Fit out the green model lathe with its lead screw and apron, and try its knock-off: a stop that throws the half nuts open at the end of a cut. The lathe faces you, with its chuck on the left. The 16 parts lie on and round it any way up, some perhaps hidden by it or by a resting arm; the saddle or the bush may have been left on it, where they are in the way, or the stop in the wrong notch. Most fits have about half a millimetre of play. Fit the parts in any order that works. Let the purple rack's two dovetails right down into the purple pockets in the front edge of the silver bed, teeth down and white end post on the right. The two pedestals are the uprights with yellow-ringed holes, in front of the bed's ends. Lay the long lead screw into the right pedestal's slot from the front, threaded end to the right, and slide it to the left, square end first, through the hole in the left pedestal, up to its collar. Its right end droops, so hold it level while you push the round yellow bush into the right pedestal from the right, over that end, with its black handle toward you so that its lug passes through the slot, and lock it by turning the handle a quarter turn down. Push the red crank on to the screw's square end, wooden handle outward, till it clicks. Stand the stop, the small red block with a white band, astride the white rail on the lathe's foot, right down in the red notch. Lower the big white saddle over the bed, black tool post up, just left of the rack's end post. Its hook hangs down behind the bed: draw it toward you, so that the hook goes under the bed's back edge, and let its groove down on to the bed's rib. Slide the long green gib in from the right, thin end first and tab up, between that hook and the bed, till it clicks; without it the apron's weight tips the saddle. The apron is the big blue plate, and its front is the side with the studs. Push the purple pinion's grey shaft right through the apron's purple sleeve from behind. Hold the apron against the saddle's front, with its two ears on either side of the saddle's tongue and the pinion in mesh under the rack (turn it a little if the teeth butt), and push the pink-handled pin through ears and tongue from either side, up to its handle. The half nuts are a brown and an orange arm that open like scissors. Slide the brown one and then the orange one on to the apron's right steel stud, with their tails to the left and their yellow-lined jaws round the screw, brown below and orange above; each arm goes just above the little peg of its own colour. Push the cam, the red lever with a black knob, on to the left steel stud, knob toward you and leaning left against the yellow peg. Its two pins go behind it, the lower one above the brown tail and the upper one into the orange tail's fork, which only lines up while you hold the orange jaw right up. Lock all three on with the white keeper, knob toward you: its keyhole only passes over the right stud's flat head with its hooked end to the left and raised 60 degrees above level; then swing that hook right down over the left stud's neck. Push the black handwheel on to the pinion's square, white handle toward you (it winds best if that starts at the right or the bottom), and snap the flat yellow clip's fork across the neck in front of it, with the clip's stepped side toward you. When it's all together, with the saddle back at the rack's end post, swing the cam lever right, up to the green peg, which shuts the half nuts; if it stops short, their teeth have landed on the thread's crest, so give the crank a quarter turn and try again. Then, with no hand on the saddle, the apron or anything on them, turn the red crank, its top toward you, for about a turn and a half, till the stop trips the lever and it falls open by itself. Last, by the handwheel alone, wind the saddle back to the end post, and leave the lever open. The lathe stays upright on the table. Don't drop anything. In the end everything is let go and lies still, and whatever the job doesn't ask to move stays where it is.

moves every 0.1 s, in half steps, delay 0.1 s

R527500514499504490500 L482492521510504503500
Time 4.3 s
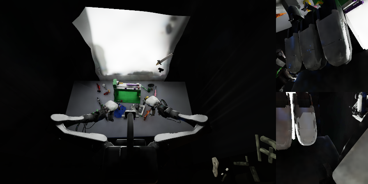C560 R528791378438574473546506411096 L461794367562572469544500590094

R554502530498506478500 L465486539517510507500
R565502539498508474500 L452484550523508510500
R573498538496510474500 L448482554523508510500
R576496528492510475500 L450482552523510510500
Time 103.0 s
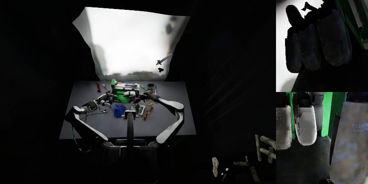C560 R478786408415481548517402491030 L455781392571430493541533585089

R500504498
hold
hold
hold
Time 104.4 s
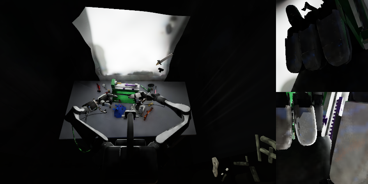C560 R492783402406470514520415451033 L455781392571430493541533585089

R542502499535494491505
R540508505535496489500
R539514511535498487500
R539520519535500485500
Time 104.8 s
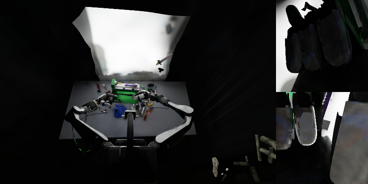C560 R500785402403477502516429431034 L455781392571430493541533585089

R538526525535502485500
R536530527535502483500
R536534527536502481500
R536532529534504479500
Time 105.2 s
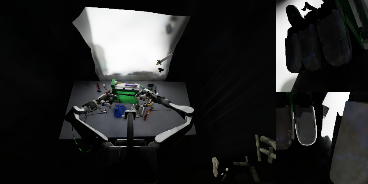C560 R507791406401489497508447416034 L455781392571430493541533585089

R538532529534506479500
R542530529532506478500
R544530530530506476500
R548528532530508476500
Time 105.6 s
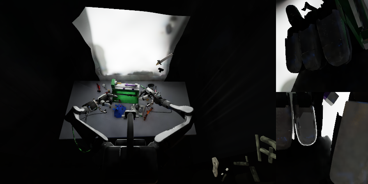C560 R515797411400507500498467406034 L455781392571430493541533585089

R548526532530508476500
R546524530526508476500
R540520525522508480500
R533516519517506483500
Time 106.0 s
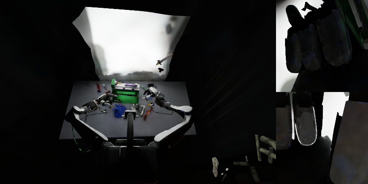C560 R524802417403523508489486402034 L455781392571430493541533585089

R517510511509502491500
R513506509506502494500
R515508509509504493500
R517508509509504491500
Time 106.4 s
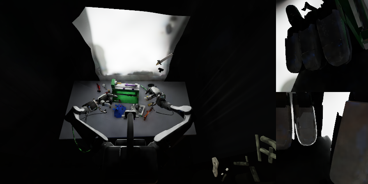C560 R528804419405529511486493401034 L455781392571430493541533585089

R513506507507502492500
R513504507506502494500
R513506507507502492500
R513506509507502492500
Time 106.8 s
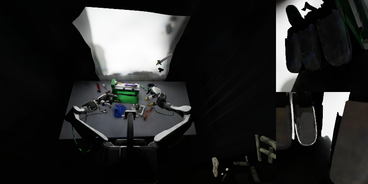C560 R531806420407534514485498401034 L455781392571430493541533585089

R510504507504502494500
R506504504
hold
hold
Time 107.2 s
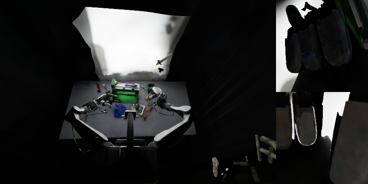C560 R532806421408536515484500401034 L455781392571430493541533585089

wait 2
R500518500
R498532500
R498536498
R496532498
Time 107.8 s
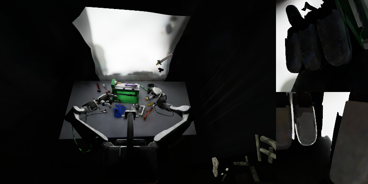C560 R532811421408536516483500401034 L455781392571430493541533585089

R498524500
R500520502
R500516502500500502500
R500516502
